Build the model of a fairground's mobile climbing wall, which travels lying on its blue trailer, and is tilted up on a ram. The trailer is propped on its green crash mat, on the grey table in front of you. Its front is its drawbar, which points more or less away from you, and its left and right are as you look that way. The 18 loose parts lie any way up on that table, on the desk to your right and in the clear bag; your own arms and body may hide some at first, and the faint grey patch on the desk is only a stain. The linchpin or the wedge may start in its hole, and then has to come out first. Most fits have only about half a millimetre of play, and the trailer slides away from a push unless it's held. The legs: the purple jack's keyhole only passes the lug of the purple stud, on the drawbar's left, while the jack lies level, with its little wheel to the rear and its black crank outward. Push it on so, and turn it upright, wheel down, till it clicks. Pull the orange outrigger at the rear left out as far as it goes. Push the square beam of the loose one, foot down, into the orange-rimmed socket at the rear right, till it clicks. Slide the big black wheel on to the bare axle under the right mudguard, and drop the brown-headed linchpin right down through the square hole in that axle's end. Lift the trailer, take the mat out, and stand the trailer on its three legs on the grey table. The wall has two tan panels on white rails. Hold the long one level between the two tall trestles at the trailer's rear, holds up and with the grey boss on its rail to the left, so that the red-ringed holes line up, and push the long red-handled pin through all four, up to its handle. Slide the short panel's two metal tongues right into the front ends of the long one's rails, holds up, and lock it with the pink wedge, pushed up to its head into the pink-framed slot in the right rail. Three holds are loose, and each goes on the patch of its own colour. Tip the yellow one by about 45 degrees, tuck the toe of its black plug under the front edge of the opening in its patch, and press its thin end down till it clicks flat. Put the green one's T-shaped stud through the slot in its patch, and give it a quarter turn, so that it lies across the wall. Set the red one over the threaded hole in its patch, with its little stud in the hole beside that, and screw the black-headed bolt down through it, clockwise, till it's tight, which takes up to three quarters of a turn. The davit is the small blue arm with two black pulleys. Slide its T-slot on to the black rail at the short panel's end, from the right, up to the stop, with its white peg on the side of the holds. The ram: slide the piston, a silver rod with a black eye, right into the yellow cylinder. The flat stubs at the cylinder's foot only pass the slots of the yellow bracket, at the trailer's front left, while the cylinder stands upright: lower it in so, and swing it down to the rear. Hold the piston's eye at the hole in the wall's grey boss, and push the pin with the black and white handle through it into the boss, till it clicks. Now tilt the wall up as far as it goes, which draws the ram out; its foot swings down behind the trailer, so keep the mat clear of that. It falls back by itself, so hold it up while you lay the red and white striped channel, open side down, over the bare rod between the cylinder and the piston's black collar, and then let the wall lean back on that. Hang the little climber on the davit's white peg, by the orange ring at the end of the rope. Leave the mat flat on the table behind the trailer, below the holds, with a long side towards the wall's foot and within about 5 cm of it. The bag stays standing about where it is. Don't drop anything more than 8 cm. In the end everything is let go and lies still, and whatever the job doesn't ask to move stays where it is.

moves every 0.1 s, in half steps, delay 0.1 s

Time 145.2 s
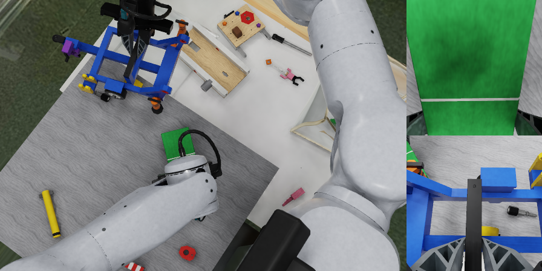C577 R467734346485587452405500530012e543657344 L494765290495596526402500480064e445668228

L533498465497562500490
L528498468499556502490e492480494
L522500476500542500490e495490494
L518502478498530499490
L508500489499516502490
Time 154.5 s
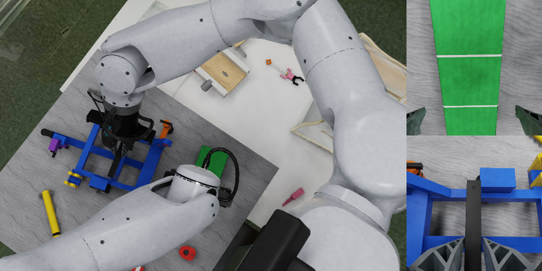C577 R458756297482586452406499533018e537666340 L503757284508597523406500534074e443656228

R504502505
R504502505
R504502505
R504502505
R502502504
R502502504
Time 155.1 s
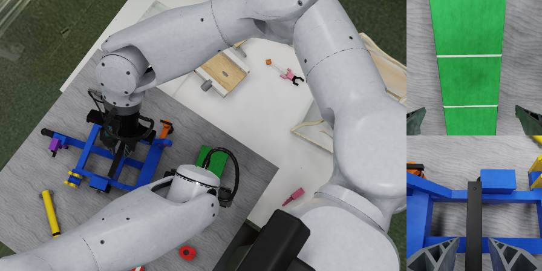C577 R458755297482586452406499533023e538665341 L503757284508597523406500534074e443656228

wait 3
R504488508
R507474515
R517462535507498500500
R525456550515496503500
R547470578535490506500
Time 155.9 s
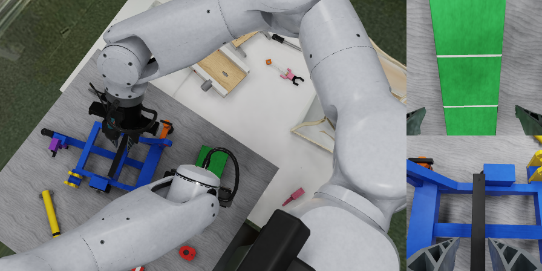C577 R461749303483588456405497531023e543661343 L503757284508597523406500534074e443656228

R566484597551486508500
R577494602553480509505
R578502603553474509505
R583518604550468506506
R584528603544464504500
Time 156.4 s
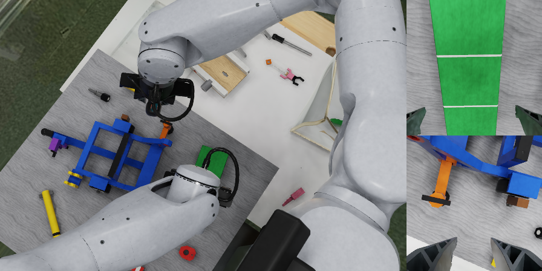C577 R480750330480598499402480502028e559653346 L503757284508597523406500534074e443656228

R585544601536460501500
R583556600533458499500
R582568594526458494505
R582576591520458492505
R580584590515460489500
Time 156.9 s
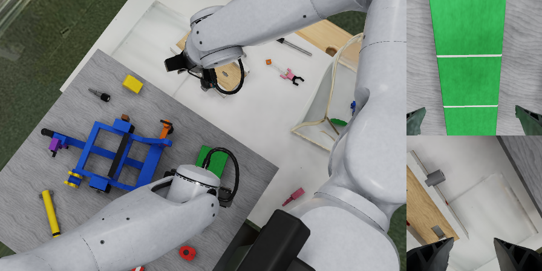C577 R496762354476595518409484461033e571652345 L503757284508597523406500534074e443656228

R583592587512460484500
R571588576507462483500
R561582566505466484500
R545564550504474488500
R534550535504480491500
